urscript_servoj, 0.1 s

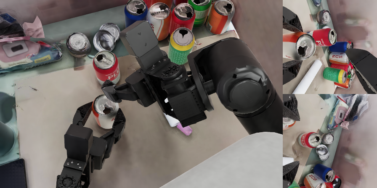R joints -20 -12 23 -121 -75 80 -60, 463 -13 193, 63 26 -73, 38 -93 0, 92. L joints 22 2 -12 -117 -12 25 -19, 421 50 88, 78 -45 -43, -50 -87 -1, 62. Camera 147 35 885, 33 -9 -94, -27 -96 0
servoj([-0.3491, -0.2026, 0.4066, -2.1078, -1.3058, 1.3880, -1.0522]) # right
rq_move(0) # right
servoj([0.3906, 0.0396, -0.2138, -2.0493, -0.2013, 0.4442, -0.3327]) # left
rq_move(85) # left

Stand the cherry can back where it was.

rq_move(1) # right
rq_move(0) # left
